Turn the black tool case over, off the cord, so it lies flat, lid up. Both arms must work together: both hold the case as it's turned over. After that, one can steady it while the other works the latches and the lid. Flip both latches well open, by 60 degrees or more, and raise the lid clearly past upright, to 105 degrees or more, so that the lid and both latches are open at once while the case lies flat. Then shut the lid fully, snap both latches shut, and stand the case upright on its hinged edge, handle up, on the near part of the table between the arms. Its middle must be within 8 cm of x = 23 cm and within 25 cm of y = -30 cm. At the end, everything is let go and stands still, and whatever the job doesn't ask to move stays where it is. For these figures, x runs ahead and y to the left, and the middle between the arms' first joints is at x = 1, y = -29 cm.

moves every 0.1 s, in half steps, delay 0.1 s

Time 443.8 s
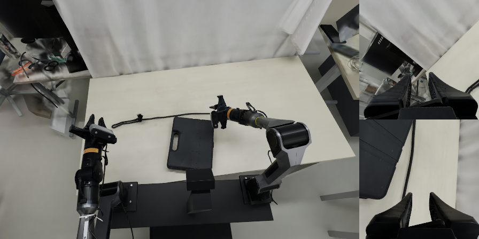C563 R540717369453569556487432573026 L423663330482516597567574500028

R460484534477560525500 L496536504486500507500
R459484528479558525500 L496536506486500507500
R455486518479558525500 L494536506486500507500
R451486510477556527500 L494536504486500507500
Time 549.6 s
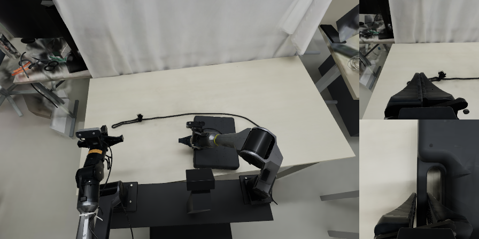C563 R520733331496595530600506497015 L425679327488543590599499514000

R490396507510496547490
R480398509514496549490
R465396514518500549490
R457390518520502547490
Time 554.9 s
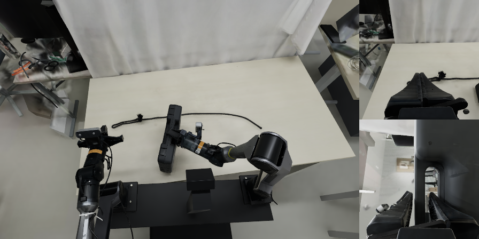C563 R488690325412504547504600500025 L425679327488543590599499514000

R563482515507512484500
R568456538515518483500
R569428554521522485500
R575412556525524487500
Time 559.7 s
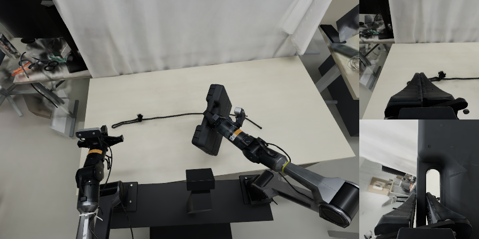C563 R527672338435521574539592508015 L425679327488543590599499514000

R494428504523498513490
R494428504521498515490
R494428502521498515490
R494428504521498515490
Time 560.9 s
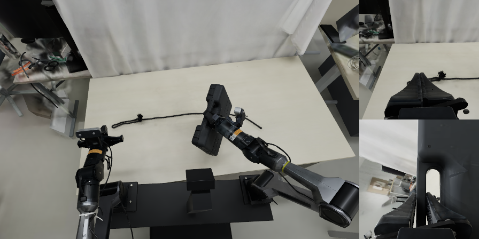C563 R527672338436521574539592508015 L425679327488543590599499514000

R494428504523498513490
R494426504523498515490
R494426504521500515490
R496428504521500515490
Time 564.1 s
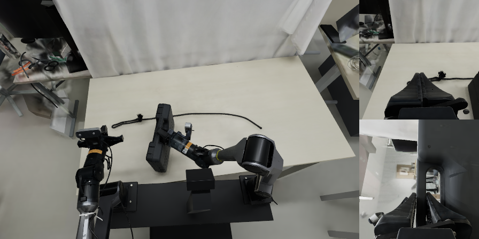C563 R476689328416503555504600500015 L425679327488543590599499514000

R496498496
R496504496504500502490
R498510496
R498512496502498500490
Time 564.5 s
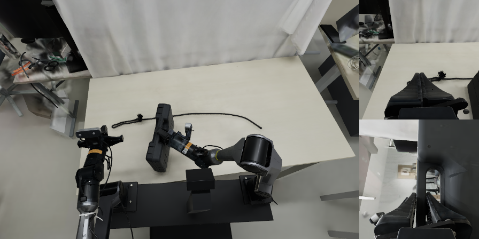C563 R476689328417501555502600501015 L425679327488543590599499514000

R498512496
R498510496
R496512494
R496512492
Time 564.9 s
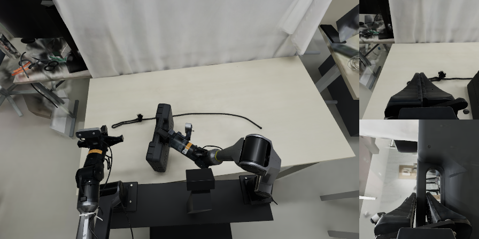C563 R476689328417500555501600501015 L425679327488543590599499514000

R496510492
R496510494
R496512494
R496512494
R498508496500498498514
R498506498500500498513
R498508496500498498510
R498514496
R498514496
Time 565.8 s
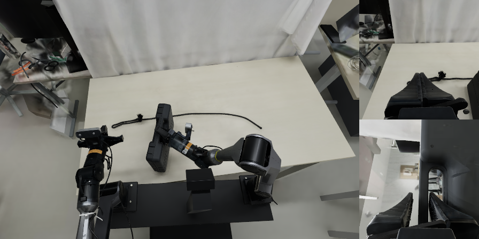C563 R476688328417499555500600502025 L425679327488543590599499514000

R498514496
R498514496
R498514496
R498514496
R498514496
R498514496
R498514496
R498512496
R498512496
R500508498
R502504500500500498500
R506504496
R510506493
R512506493
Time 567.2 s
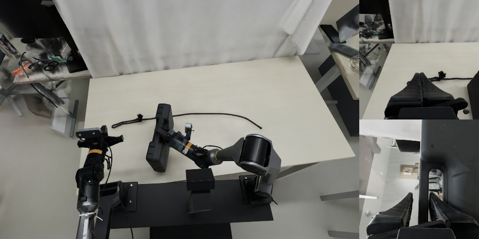C563 R476688328416499555500600502025 L425679327488543590599499514000

R514506491498500496500
R515506489496500494500
R515506489496500494500
R511504491
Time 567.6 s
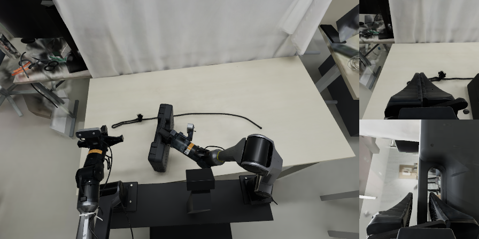C563 R478689327416500555501600502025 L425679327488543590599499514000

R506500494
R504500496
R502498496
R504498496
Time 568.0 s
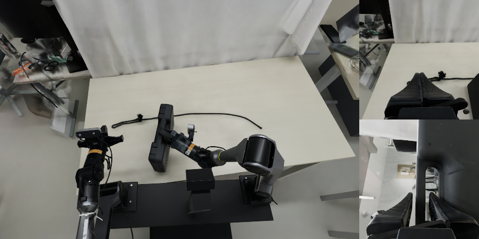C563 R479690326416502555503600501025 L425679327488543590599499514000

R504498496
R502498496
R502498496
R502496496
R504498496
R502498496
R502498496
R504498496
R502496496
R502498496
R502498496
R502498496
R502498496
R502498496
R502498496
R502498496
hold
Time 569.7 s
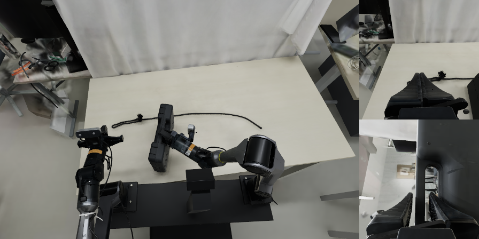C563 R479690326416503555504600501026 L425679327488543590599499514000

R502496502
R500496502
R500496502
R500488502502500504500
R502482502504500506500
R502478502504500506500
R500474502504500506500
R500474502504500506500
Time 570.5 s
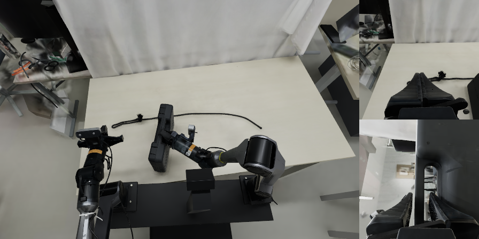C563 R480690325416504555504600500026 L425679327488543590599499514000

R500474502504500508500
R500474504506500508500
R498474504506500508500
R498474504506500508500
R500474504506500508500
R500474504506500508500
R498474504506500508500
R498474504506500508500
R500472504505500510500
R498472504503500510500
R498474504503500510500
R500472504505500510500
R500472504503500510500
R498472504503500510500
R498472506503502510500
R498472504503500510500
R498472504505500510500
R500472506503502510500
R500472506503502510500
R498472504505500510500
R498472504505500510500
R498472504503500510500
R500472506503502510500
R500472506503502510500
R498472504505500510500
R498472504505500510500
R500472506503502510500
R500472506503502510500
R498472504506500508500
R498466504505500510500
R500460506503502510500
R498454506503502510500
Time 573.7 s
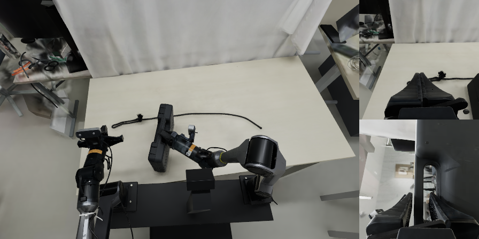C563 R480690325416505554506600500026 L425679327488543590599499514000

R498450506505500510500
R500450508505502512500
R497454510505502512500
R497456510507502514500
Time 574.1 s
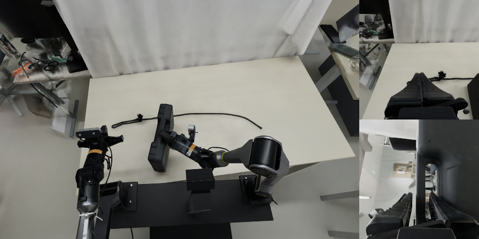C563 R480689324416507554508600499026 L425679327488543590599499514000

R497456510507502514500
R497456510507502514500
R497456510507502514500
R496456508507502514500
R496456508507502514500
R498456508507502514500
R497456510507502514500
R497456512507502514500
R497456510507502514500
R497456510507502514500
R496456508507502514500
R496456508505502514500
R497456510507502514500
R497456510505502514500
R497456510505502514500
R497456510507502514500
R497456510507502514500
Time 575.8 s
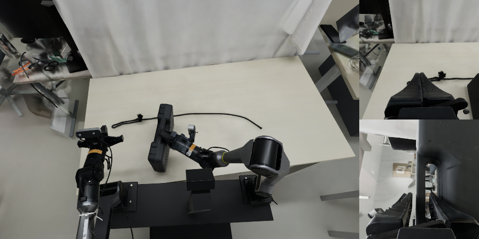C563 R480690324416507553508600499026 L425679327488543590599499514000

R495456510507502514500
R495456510507502516500
R495456510507502516500
R495456510507502514500
R496456508507502514500
R506456502505502514500
R516456497505502514500
R524456493505504514500
R524458493505504514500
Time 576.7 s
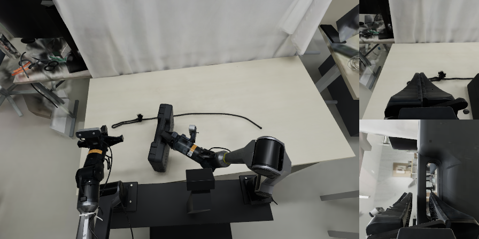C563 R481689323416508553509600499026 L425679327488543590599499514000

R520458497505504514500
R514456505507504514500
R510454505507504514500
R512454503507504516500
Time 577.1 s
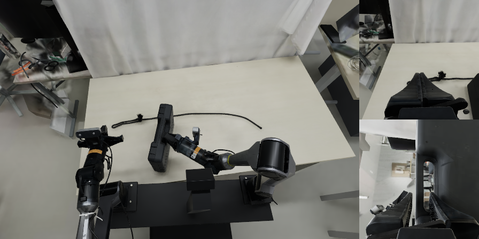C563 R485689321416509553510600498026 L425679327488543590599499514000

R514456501505504516500
R516458501505504514500
R510456505505504514500
R506456506507504516500
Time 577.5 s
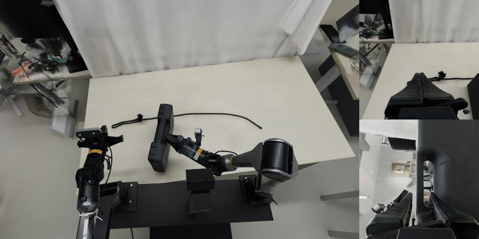C563 R487689320416509553510600498026 L425679327488543590599499514000

R502458508507502514500
R501460510507502514500
R499460510507504514500
R500458508507502514500
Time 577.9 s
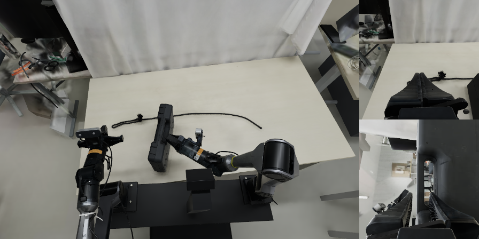C563 R487689319416509553509600499026 L425679327488543590599499514000

R500458508507502514500
R499458510505504516500
R500460508505502514500
R499460510505502514500
R499460510505504514500
R498460508505502514500
R498460508505502514500
R499460510505504514500
R499460510505502514500
R499460510505502514500
R499460510505502514500
R498462508505502514500
R498462508505502514500
R498462508505502514500
R498462508505502514500
R498462508505502514500
R498464508505502514500
R498470506503502512500
R500480506504502508500
R500486504
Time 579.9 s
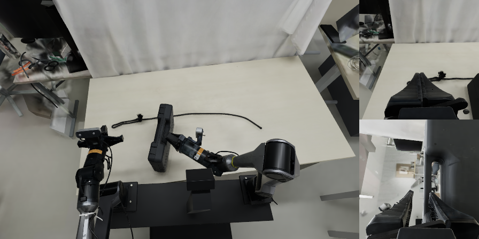C563 R487686320416504554505600500026 L425679327488543590599499514000

R500488504
R500490504
R498490504
R500490504
R500492504
R500492504
R523482489498502496500
R547472474494502492500
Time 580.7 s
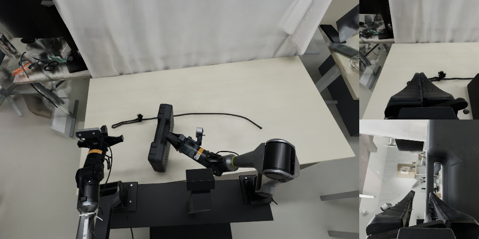C563 R487684320416502554504600501026 L425679327488543590599499514000

R547480474495502488500
R560480503499504484500
R571470530503508482500
R574464546509510482500
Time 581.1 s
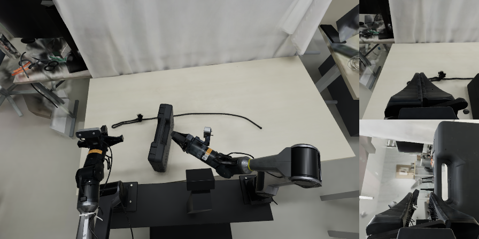C563 R494678317417505555506600500026 L425679327488543590599499514000

R566468549515510483500
R559474551517510483500
R542484536513508485500
R544484534513510485500
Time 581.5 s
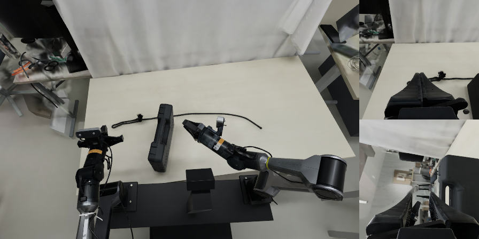C563 R506670326421506561512599505026 L425679327488543590599499514000

R552480537515512483500
R556474539517512483500
R545478530513510485500
R537482524511508487500
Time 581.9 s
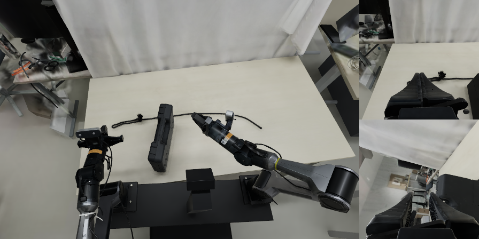C563 R516667333427507568521597512026 L425679327488543590599499514000

R533486520509508486500
R531488518509508488500
R527490513507508490500
R521492511507506490500
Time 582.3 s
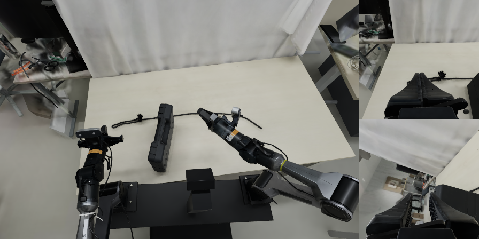C563 R521664336430508571527595515026 L425679327488543590599499514000

R517494511506504492500
R517494511504504492500
R516492509504504494500
R516492509502504494500
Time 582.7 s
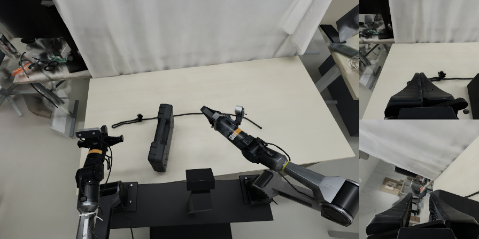C563 R525663338433508573531593518026 L425679327488543590599499514000

R512494507502504496500
R508496504
R504498502
R504498504
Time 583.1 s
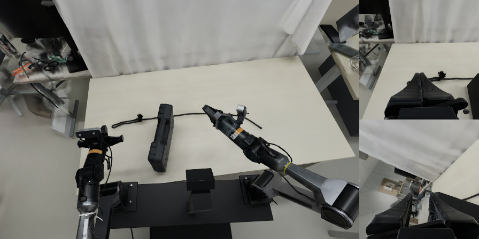C563 R526662338434508574532593519026 L425679327488543590599499514000

R502500504
hold
hold
hold
R500500502500500498540 L500500500500500500540
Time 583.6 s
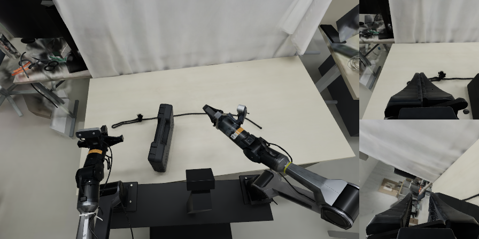C563 R526662339434508575532593519026 L425679327488543590599499514000

R500500502500500498540 L500500500500500500540
R500500502500500500540 L500500500500500500540
R500500502500500500540 L500502500500500500540
R500500500500500500527 L500500500500500500540
